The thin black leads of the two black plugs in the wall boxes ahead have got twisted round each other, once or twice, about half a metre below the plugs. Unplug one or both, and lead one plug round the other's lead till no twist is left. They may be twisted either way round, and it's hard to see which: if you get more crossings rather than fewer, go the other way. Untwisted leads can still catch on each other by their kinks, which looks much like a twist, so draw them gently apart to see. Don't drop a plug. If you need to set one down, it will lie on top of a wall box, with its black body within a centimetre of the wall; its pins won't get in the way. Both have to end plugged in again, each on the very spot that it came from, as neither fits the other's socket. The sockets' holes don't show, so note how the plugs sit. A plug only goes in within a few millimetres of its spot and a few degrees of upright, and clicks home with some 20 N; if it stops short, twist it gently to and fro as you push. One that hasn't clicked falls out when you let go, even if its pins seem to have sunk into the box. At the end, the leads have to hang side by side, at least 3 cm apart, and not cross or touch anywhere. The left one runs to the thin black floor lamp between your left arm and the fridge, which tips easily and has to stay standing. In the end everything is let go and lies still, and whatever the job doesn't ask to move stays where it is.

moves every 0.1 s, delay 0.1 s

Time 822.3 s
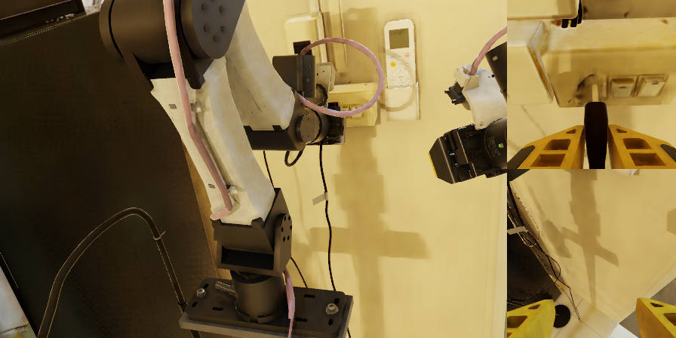C526 R558580398479552582597500525054 L521579449534536587593499464015

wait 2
L500498501501500500490
L501495503
L501493504502500500490
L502490505503500499490
L503487507504500499490
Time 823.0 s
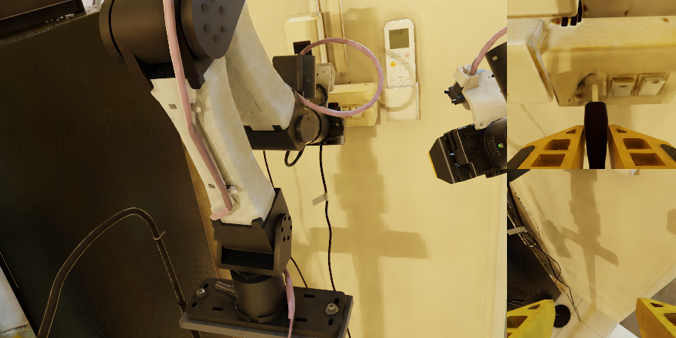C526 R558580398479552582597500525054 L521579449534537587593499464015

L504485508504500499490
L503485509505500499490
